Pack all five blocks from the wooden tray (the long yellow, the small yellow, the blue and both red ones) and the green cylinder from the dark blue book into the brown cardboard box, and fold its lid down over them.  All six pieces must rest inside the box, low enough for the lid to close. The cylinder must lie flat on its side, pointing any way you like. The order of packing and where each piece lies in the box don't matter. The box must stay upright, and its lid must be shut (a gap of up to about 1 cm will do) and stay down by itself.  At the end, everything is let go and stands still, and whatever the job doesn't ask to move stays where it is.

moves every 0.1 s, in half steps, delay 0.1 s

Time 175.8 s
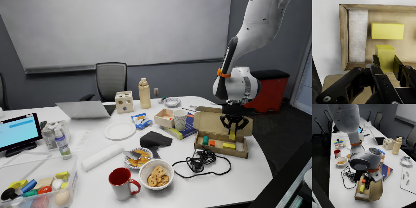C525 R591632427498600493407500536025e595469375

R496506519
R498506517
R499506515
R500506508
R501504504
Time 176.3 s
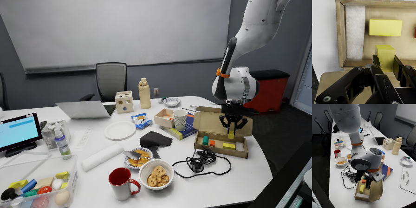C525 R590632429497600494407500536025e595469375

hold
hold
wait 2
R501510506
R503522512
R504542516
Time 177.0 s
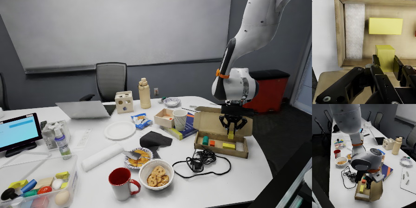C525 R590633430497600495407499536025e595471377

R505558519
R504562516
R502558510
R501550506
R499540506
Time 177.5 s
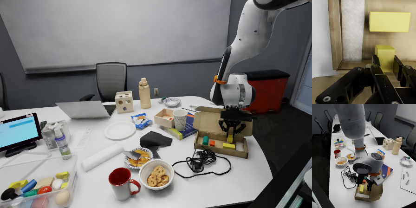C525 R591642432497600494407500537025e594477383

R499526506
R499514506
R499504496502498500517
R499498486502498500517
R501496485500498500517
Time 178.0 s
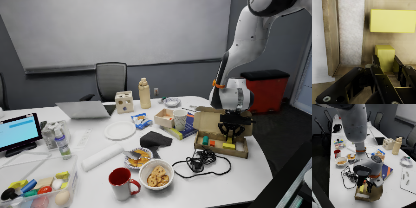C525 R591646432498600495407500536028e593481387

R503496485500500500510
R506494488
R506494490
R506494490
R506494490
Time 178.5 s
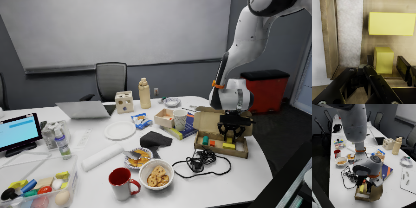C525 R590646431497600495407499536042e593481387

R504494491
R503492493
R501492496
R500492498
R498492500
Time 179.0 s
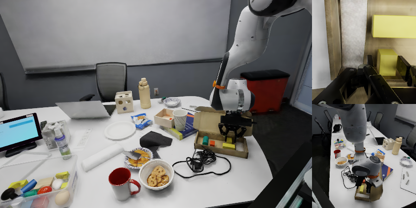C525 R591647430498600495407500536042e593480387

R498494500
hold
hold
hold
hold
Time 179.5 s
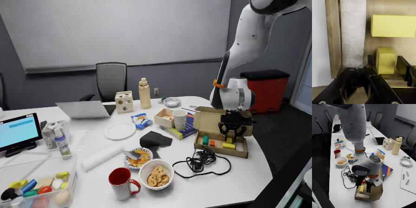C525 R591645430497600495407499536042e594479385

hold
R501490498
R501478494
R499454494
R499434496
R491422498
R484420500
R468416503498494499460
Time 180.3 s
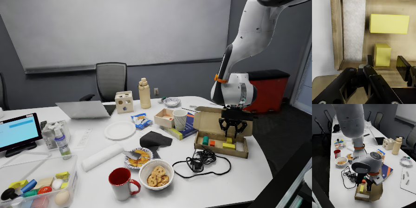C525 R591638431497600496406498535042e595474380

R459416508497486497460
R437406521499474496461
R421398533501466498471
R399394550501456498482
R386396564501448498492
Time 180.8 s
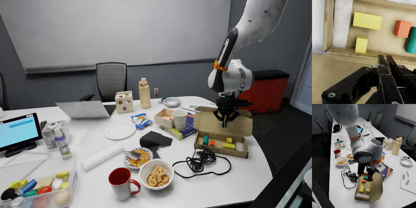C525 R580622434497600496402498520004e595465369

R379406578501438498500
R376418586503432495500
R372434594503426495500
R367446597505424495500
R362466602504422493500
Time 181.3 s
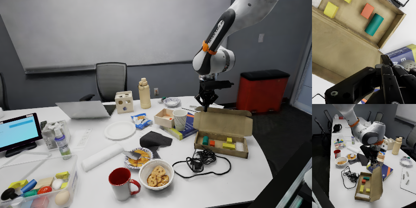C525 R556602447496600497402495479000e594463365

R359484607504422491500
R353504610504426491500
R350516615504430491500
R352540615502438491500
R356560614502444491500
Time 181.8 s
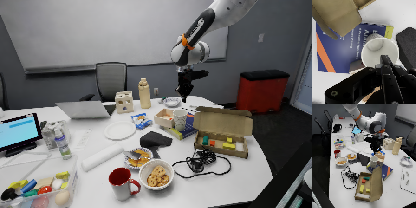C525 R529595461497600499423497436000e586472372

R381588598503458493500
R404608582503470493500
R441618555503482493500
R466616537503490493500
R487604522503494493500
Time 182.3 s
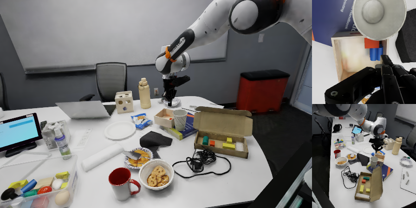C525 R511607472498600499439497421000e575491383

R495592514503496495500
R496576511
R496564511
R493546512
R491532512
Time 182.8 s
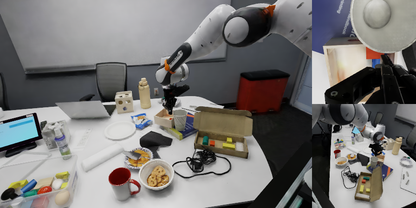C525 R512620472499600498439498420000e573499386

R491522512
R489518513
R491518512
R493518512
R494516510
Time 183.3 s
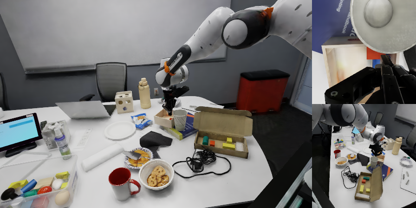C525 R511622473499600499440498420000e572501387

R497510505
R499502502
hold
R500494498
R501496498
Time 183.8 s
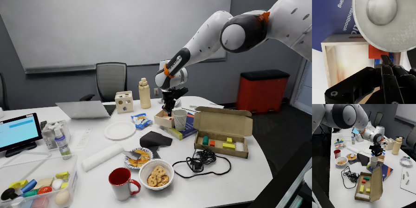C525 R510624474500600500441500419000e572503387

R503496495
R503498495
R503498495
R503498495
R503498495
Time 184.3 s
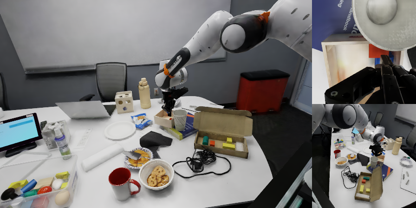C525 R510624475500600500440500420000e572503387

R503498495
R501508498
R501518498
R501528498
R500538500
R499542502
R495542505
R494538508
